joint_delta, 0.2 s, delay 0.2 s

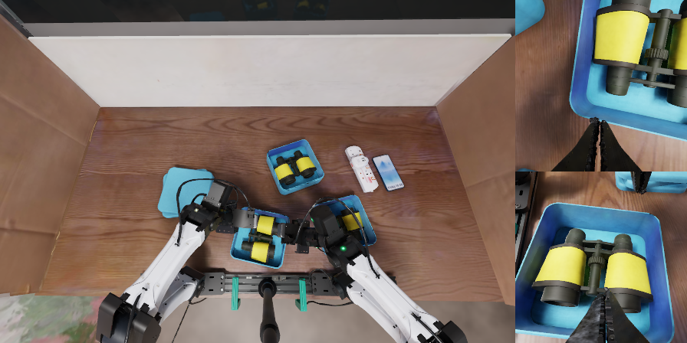R joints 31 55 23 -19 -38 -43, 155 -41 114, 13 77 -62, 99 -9 9, 0. L joints -26 71 47 -48 18 69, 214 99 115, 15 -39 -91, -98 7 -19, 0. Camera 65 28 898, 38 1 -93, 0 -100 -1

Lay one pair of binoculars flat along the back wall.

R464483455498431409500 L464512468539472493500
